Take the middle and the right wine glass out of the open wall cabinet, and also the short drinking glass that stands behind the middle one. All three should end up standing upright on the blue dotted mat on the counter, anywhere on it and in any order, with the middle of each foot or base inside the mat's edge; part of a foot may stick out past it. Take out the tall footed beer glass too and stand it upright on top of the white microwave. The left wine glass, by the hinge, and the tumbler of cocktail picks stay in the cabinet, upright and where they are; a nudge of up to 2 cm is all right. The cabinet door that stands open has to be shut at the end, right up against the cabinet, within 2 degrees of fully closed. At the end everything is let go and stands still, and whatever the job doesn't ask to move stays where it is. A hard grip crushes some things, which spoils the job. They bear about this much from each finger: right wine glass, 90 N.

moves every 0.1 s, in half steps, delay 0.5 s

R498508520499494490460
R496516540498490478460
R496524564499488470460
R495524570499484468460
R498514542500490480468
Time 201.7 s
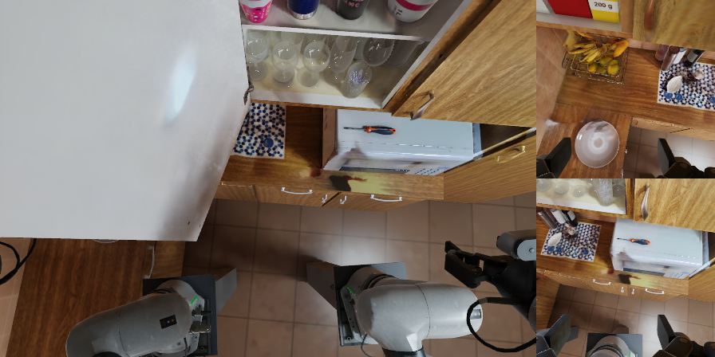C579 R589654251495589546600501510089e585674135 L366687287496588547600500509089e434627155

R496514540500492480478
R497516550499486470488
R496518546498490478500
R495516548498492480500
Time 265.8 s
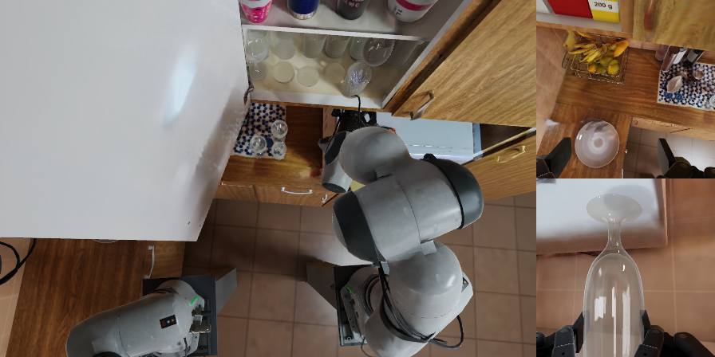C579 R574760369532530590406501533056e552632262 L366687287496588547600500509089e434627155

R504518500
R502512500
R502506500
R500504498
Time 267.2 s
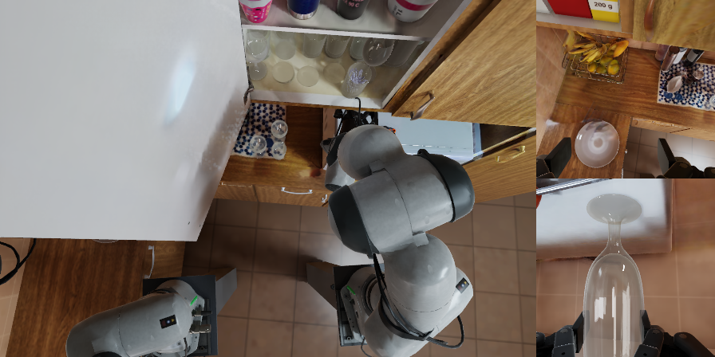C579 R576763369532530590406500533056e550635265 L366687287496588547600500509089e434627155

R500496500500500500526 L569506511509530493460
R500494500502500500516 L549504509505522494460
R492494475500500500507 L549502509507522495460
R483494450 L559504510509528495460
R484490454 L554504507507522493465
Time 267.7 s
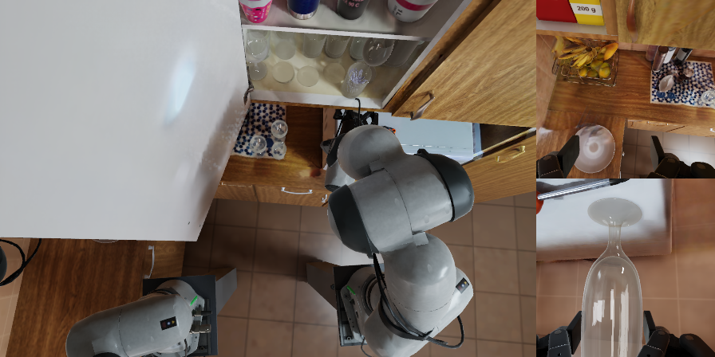C579 R576764368532530590406501533068e550635265 L373688289502587549600499499071e432629152

R486488452 L547504509505520494475
R489490445 L553504509507524495485
R488488441 L555502511507522493495
R507482444498504500500 L551504509507522495500
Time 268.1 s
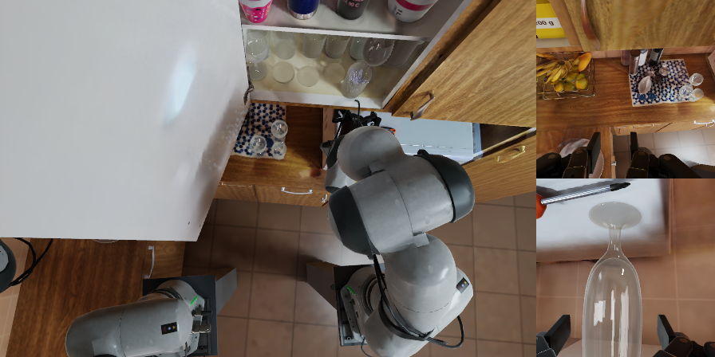C579 R575764366531531590406500533089e550634264 L385689291514584552598496480030e426632148

R531482447494508501500 L555504509509526495500
R533484453494506503500 L553504509507522495500
R538482463494506503500 L549504509507520495500
R551484473491508505500 L555502511507524495500
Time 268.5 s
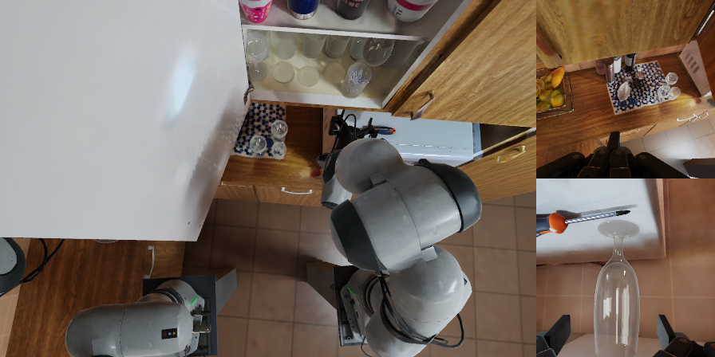C579 R572763355531531590405500533089e551630259 L396690293527581551593493463000e420635146

R553484475490508503500 L555504509507522493500
R551482473490506503500 L551504511507522495500
R553484469491508505500 L553504509509526495500
R549486473491506505500 L553502509507522495500
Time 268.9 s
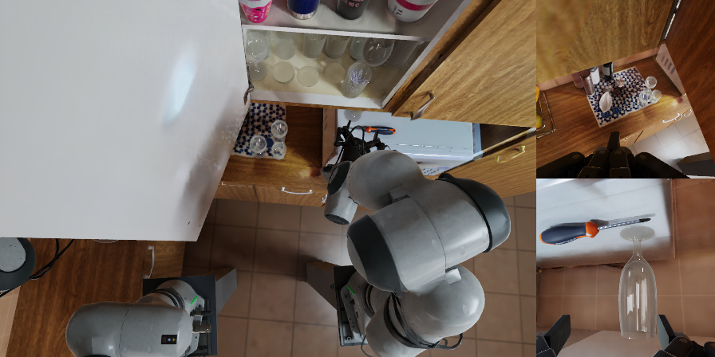C579 R577760344534534587407500537089e556623252 L407691294538578550585492448000e412637145

R549482475491506505500 L551502513505522494500
R553484473489508505500 L555504511507524495500
R551486473492506503500 L551506511505522492500
R551484473492506503500 L549504515507522495500
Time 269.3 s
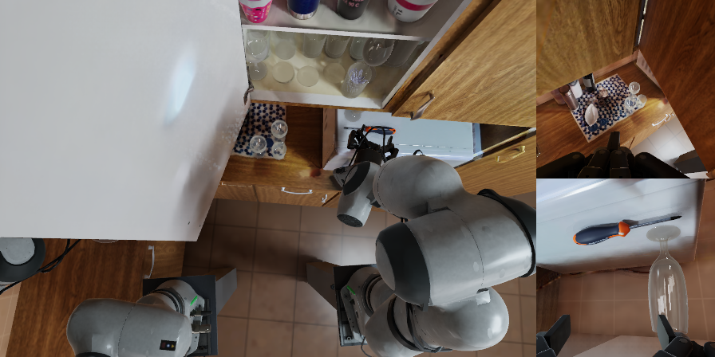C579 R588757339538541583409499542089e565618247 L418692296549575546574492434000e404638147

R553484469491508505500 L553504513509526495500
R549486475491508505500 L551502513505522494500
R549482475491506505500 L549504515505522494500
R553486469490506503500 L551502511507524495500
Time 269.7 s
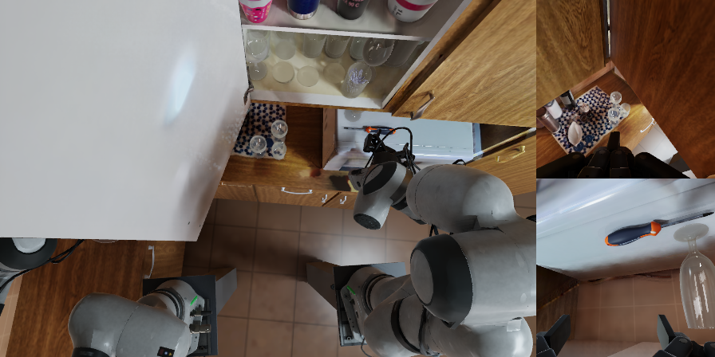C579 R599754333541548578412499547089e576614239 L430693298559571539561493421000e395638152

R549486473492506503500 L549504511507522495500
R544486476493506505500 L543504512507518495500
R536490479494506503500 L537502510504518496500
R536490481492504503500 L535502507502516496500
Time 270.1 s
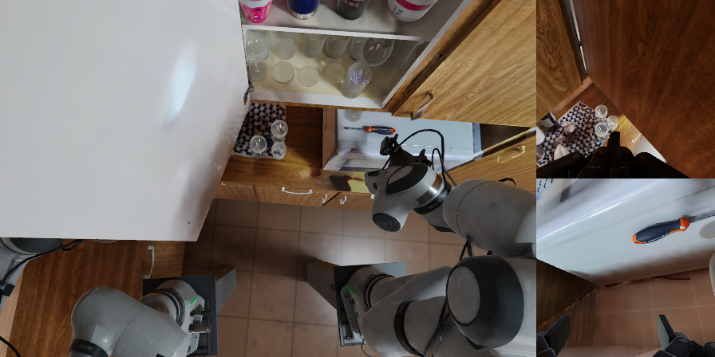C579 R609751327543554572415499552089e585612229 L441694300567567532547495412000e387636160

R528490485494504503500 L527500511502512498500
R519494490 L517500508502508498500
R515496493498502500500 L514502505502506496500
R511496493498502502500 L514502503502506498500
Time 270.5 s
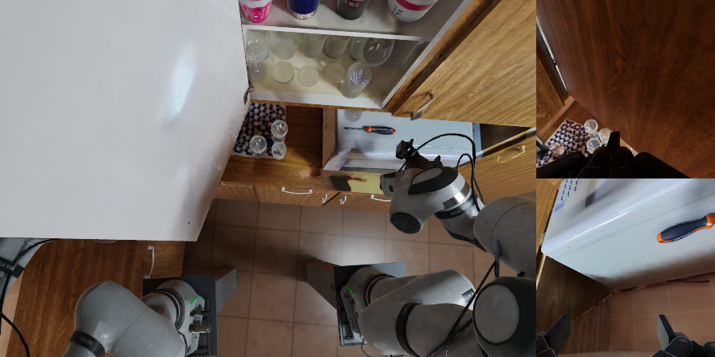C579 R619749322545559567417499556089e592611221 L451695301574563523532498405000e380635169

R513494491 L514502505502506498500
R513494493496502502500 L512500505502506500500
R513496493 L510500505
R513496495498502502500 L512500503500504498500
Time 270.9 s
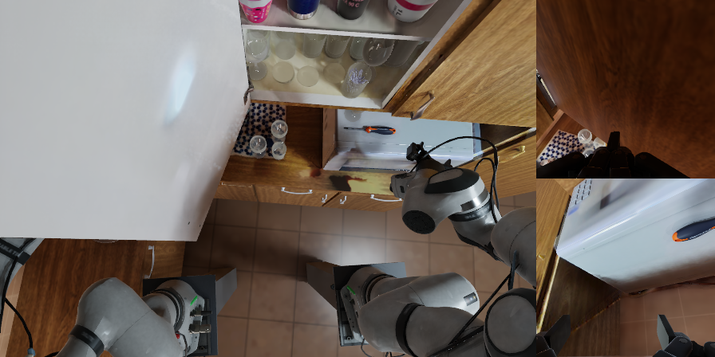C579 R625747319546562564419500558089e594612216 L457695302577562518524499403000e377634176

R509496495 L508500505
R504498496 L504502504
hold
hold
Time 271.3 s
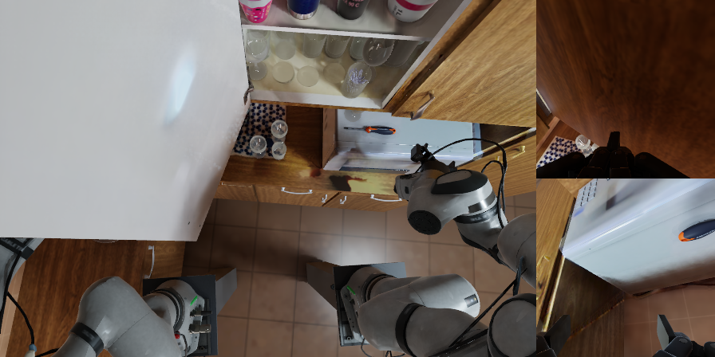C579 R628746318546564562420501559089e595612214 L459695303578561516520500402000e376634179

hold
L506500501500502500500
L512500499
L516498496
